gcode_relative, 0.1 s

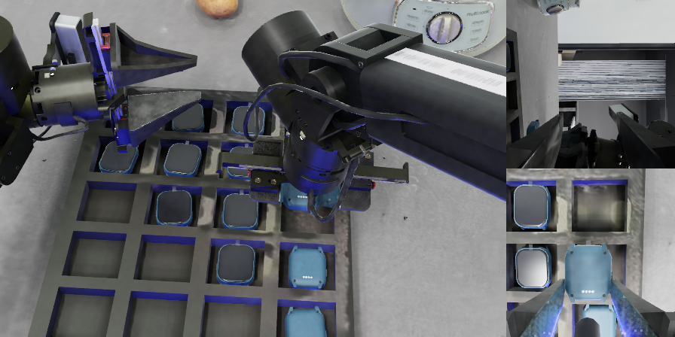R 336 -16 82, 26 11 -96, 13 -99 -8, 38. L 398 114 159, 33 -94 2, 0 2 100, 49. Camera -34 -38 625, 58 11 -80, 19 -98 0

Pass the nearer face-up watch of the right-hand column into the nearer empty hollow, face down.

T1 G91 G1 X0.4 Y0.0 Z-4.1 A0.1 B0.2 C0.0 S26.7
T2 G91 G1 X0.0 Y0.0 Z0.0 A0.0 B0.0 C0.0 S49.3
